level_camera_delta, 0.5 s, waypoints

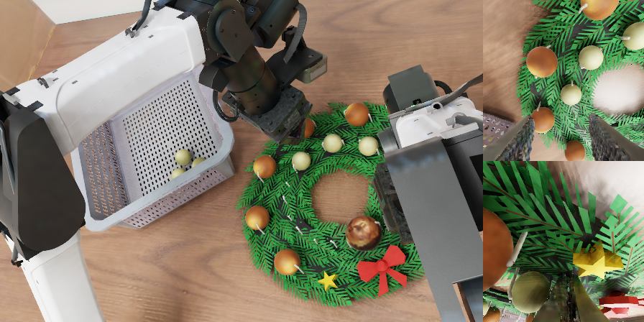R -58 669 287, -38 92 4, 16 10 -98, 0. L -185 594 428, 3 100 4, 69 1 -72, 45. Camera 699, -33 79 52, 92 39 0

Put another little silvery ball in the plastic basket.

R506514492496500496500 L501554487494506505501
